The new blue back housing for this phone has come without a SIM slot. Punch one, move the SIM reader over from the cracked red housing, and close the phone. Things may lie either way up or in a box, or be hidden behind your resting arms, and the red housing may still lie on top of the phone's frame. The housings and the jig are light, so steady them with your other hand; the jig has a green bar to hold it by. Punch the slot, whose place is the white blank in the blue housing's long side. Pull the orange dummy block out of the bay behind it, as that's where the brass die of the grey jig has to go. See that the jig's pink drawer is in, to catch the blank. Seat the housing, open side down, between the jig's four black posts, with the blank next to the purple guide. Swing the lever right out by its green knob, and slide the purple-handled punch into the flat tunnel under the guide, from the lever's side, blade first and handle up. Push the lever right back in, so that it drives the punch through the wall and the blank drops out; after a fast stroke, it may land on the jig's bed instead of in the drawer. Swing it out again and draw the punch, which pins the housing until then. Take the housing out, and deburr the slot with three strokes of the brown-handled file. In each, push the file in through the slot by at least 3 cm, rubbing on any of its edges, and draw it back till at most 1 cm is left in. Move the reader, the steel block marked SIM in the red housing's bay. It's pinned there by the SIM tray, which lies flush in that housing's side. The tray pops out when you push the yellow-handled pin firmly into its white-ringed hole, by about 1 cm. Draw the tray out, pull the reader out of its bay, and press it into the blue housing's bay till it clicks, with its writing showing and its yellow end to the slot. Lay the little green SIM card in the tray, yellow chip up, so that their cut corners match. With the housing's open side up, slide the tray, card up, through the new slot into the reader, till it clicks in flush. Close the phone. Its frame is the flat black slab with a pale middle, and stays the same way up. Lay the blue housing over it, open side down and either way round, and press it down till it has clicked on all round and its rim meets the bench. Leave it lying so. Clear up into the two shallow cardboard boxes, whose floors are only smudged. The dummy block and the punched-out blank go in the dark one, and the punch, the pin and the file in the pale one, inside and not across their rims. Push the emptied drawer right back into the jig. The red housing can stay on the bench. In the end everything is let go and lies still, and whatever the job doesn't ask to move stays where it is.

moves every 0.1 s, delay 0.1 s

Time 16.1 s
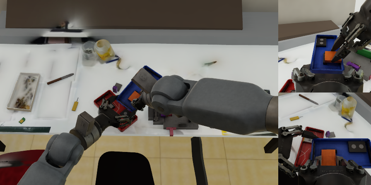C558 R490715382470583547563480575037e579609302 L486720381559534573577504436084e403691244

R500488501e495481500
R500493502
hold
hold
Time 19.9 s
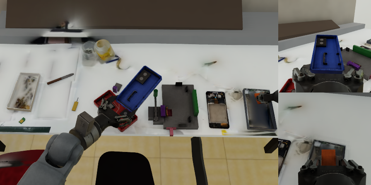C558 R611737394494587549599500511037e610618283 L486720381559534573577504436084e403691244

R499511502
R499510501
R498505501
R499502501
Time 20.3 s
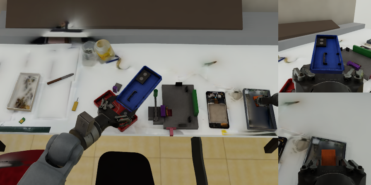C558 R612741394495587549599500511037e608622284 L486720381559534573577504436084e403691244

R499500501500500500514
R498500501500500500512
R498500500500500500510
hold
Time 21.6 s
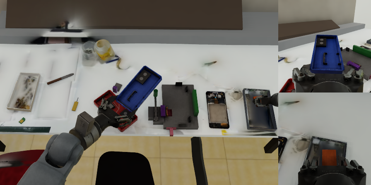C558 R612741394495587549599500511048e609621284 L486720381559534573577502436084e404691244

R483459501502501510500 L523491506487498476490
R467458499502502519500 L528490506483498470490
R454457499503503525540 L529490507481498468490
R449456501503504527540 L527490508481497469490
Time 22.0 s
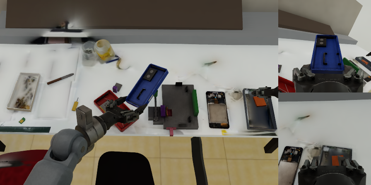C558 R603725394481583552598518508053e614615278 L496717382569527567572461442084e413695246

R443464500503504531540 L528490508481497469490
R439470501504504533523 L529490507482498468490
R439487498504505534512 L528491507482498468490e524503509
R437496498504505535500e501537496 L528492507481497468490e521501509
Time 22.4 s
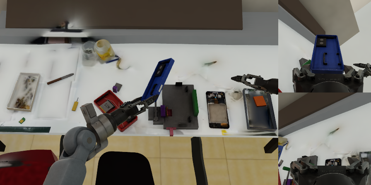C558 R580710396450563560581559505098e618617273 L508713384576511564545420461084e429699248

R437503496503504535500e495545500 L526495506482498472490
R437503497503505536500 L528494504484499474490
R438505498503505535500 L517495505488498481490
R437507498503505535500 L513496503492499487490e502498505
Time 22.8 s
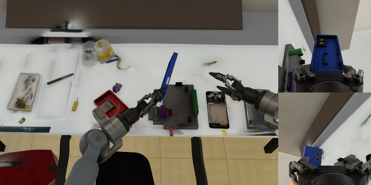C558 R554707397431526568540591506100e615634273 L518710386576498565510402484084e438699250

R444507500503504531500e469563503 L505499502496500493490e487497507
R449506501503504527500e465564498 L502502500
R469504508501504516500
R480503512500502506500 L501497501e485496506
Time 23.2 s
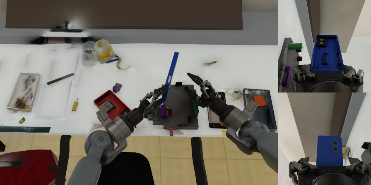C558 R531708397431494572501600510100e604655276 L520710386576495565502400490084e437699251

R496498511 L501497501e485496506
R499500504e497506498
Re500505496 L502498500
L501497500
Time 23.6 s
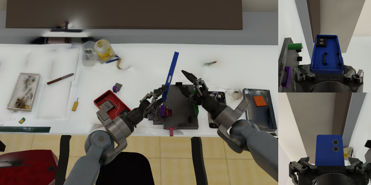C558 R528708401432491573498599510100e599659277 L520710386576495565502401490084e433698253

R499502499 L501498500
R499502499
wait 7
R493499506
R487498512
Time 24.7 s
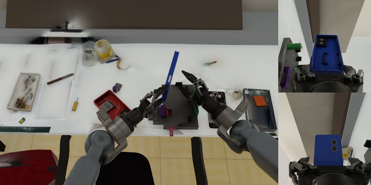C558 R528708401432491573498599510100e599660277 L520709386576495565502401490084e433698253

R485496515
R490496515e486509503
R494497512e489510500
R496498509
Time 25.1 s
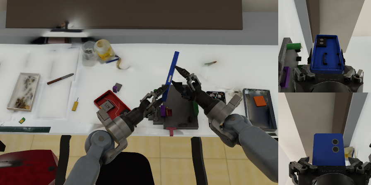C558 R522707406432491572498599510100e594662280 L520709386576495565502401490084e434698253

R498500505
R499500502
R501499501500500500460
R501499501500500500460
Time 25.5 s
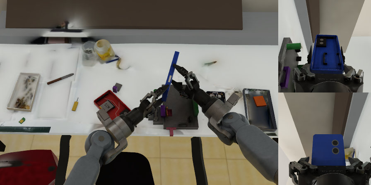C558 R521708407432491573498599510096e592663280 L520709386576495565501401490084e434698253

R501499501501500499460
R501499501500500499460
R501499501500500500460
R501499501500501500460
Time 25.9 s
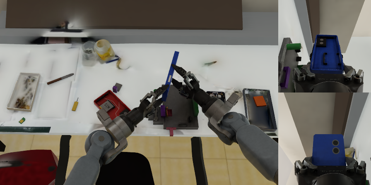C558 R521707407432491573498599510084e592663280 L520709386576494565501401490084e434698253

hold
hold
hold
hold
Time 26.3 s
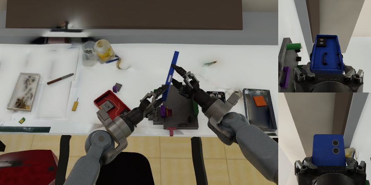C558 R521707407432491573498599510084e592663280 L520709386576494565501401490084e434698253

L500500500500500501517
L500500500500500501517
L500501500500500500515
L499503500500499500506
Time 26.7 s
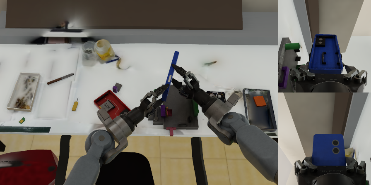C558 R521707407432492573498600510084e592663280 L521708386576494565502401489097e434698253

L499503501
L499502500
L499502500
L499503500
L498503500
L498503500
L498503500
L498503501
L498503501
L499503501
L499502500
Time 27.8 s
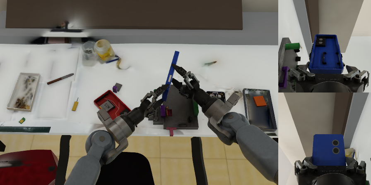C558 R521707407432491573498599510084e592663280 L521709386576494565502401489099e433698252

L499502500
hold
L499502501
L499502501
L499502500
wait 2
L489502491
L478503482
L463508481500499507500e458497481
L457509484502499513500e449492485
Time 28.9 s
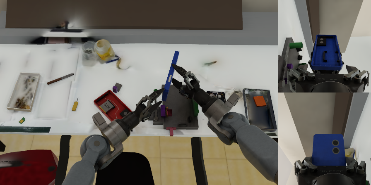C558 R521707407432491573498599510084e593663280 L515710382575496566503401490099e428698248

R501505497499499491490 L448512490505499523460
R503510495497498481490 L445517494506498530460
R504512491495497471490 L439515498507497532460
R499513488494495466490e531470494 L441515497507498532460
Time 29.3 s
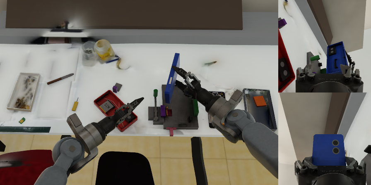C558 R524712407432508573518598506084e598658279 L493717379571517568538409483066e408693243

R497512485494494464490e523471497 L441516496507498532470
R498511486494495465490 L441517497507498532482
R499510487494496464490 L441517497507498531495
R499513487494495463490 L440517497507498532500
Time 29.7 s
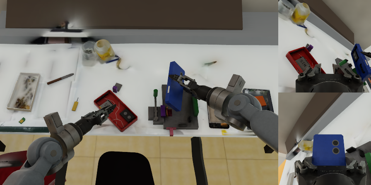C558 R527719402444550566565576497084e606645279 L468724379555539574575438476031e392685240

R499513487494495463490 L440518496506497532500
R499515487494495463490e476488524 L441518496506497531500
R499514488494495466490e470494524 L447517496505498528500
R499513490494496469490 L451515497505498525500
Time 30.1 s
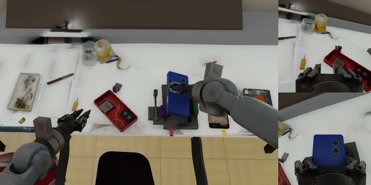C558 R529726397476579556595531496084e600637288 L443731378532551580595480475031e383677237

R502509494496497476490 L465510498504499519500
R502507496498498483490 L475509498502499513500
R505505499499500491490 L486505500501499506500
R501502500 L493502500
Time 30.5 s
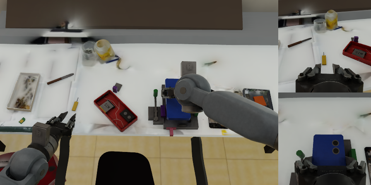C558 R529729394499586551600502498084e590635295 L431735378518553583597505476031e379673236

R502500500 L496500500
R502501500 L497500500
L497500500
L497500500
L497500500
L497500500
L498501500
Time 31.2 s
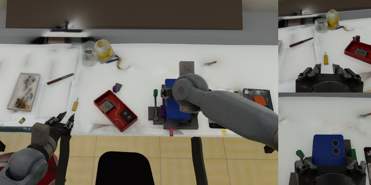C558 R529729394501586550600500498084e589635296 L430735378517553583597505476031e379673235

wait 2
R499507499
R499513499500500501490
R498515499
R500512500
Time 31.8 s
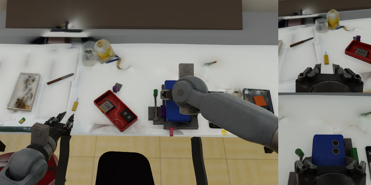C558 R529732394500586550600501498084e589636295 L430736378517553583597506477031e379673235

R499509500
R499510499
R499510499
R499510500
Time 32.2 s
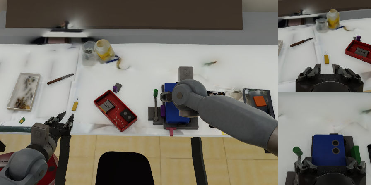C558 R529736394500586551600501498084e588638295 L430736378517553583597506477031e379673235

R500507500
R500504499
R500502499
R500502499e500496501
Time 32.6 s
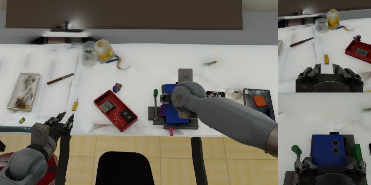C558 R529738394500586551600501498084e587639296 L430736378517553583597506477031e379673235

R500502499e500496501
R500502499
R500502499
R500502499
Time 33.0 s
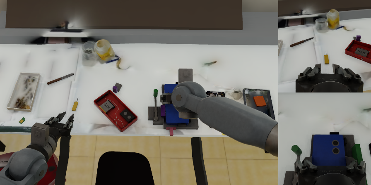C558 R529738394500586551600501498084e587638296 L430736378517553583597506477031e379673235

R500502499
R500502499
R500502499
R500502498
R500502498
R500502499
R500502499
R500502498
R500502498
R500502499500500501518
R500502499500500501518
R500502498499500500516
R499501499500500500505
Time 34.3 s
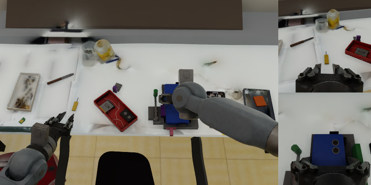C558 R529738394500586551600501498098e587638296 L430736378517553583597506477031e379673235

hold
hold
hold
hold
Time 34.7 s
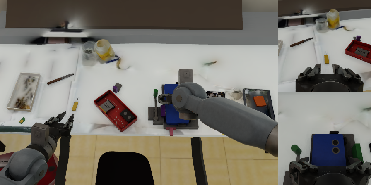C558 R529739394500586551600501498101e587638296 L430736378517553583597506477031e379673235

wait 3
R501487499
R501474499 L501500500499499500500
R490473498502496501500
R479481495505492502500 L503498500
R463491486509486504500 L501498501
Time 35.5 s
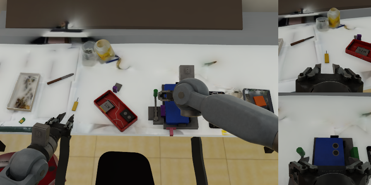C558 R527731393497585553600502502101e590635295 L430736378516554583597506477031e379673235

R452494482512481505500 L501498501
R442498475513477505500 L500498501
R439498474513476505500e506516492
R439503474513476506500e501522492
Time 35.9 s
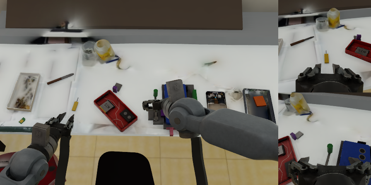C558 R507728388476573564595505530101e593637293 L430736378516554583597506477031e379673235

R441508476513477507500
R450516479512480505500
R458523482510484504500
R473521489507489502500
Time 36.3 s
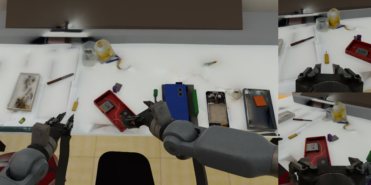C558 R484731379450557565581503559101e591644291 L430736378516553583597505478031e379673236

R482516493505493501500
R492506500503497501500e496511497
R498504499e500507497
R502500502
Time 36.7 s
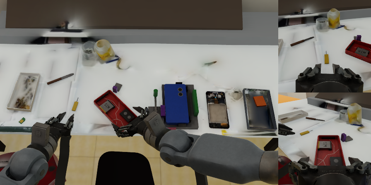C558 R477736376443552563574501567101e587649291 L430736378516553583597505477031e379673236

R502499502
R501499502
R501499502
R501499502
R501499502
R501499502
R500499502
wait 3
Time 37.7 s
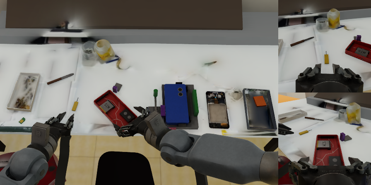C558 R477736377443552563575501566101e587650291 L430736378516553583597505477031e380674236

hold
R493505507 L503507511500499498500
R487512513500500499500 L505514523499497495500
R487514513 L504516523499497495500
R491513512 L500513517499498498500
R495510510 L499511510
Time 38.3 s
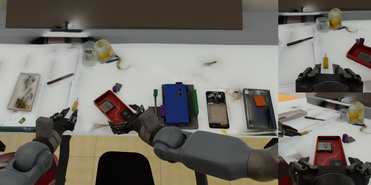C558 R472739381443552563574500567101e581652293 L432739385517553583598500480031e384677241

R495508508 L502509505
R498505504 L501506501
R500503501 L501503501
R501501500500500500460 L501502500500500500469
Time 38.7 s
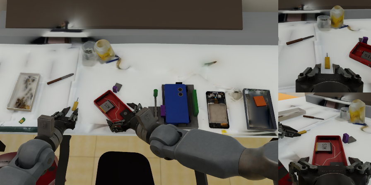C558 R471742384443553563575500566101e577654294 L431742387516553583598500481031e386679243

R500501499500500500460 L502502500500500500469
R500501499499500500460 L502502499500500500479
R500501499499500500460 L502502499500500500488
R500501499500499500460 L501502499500500500488
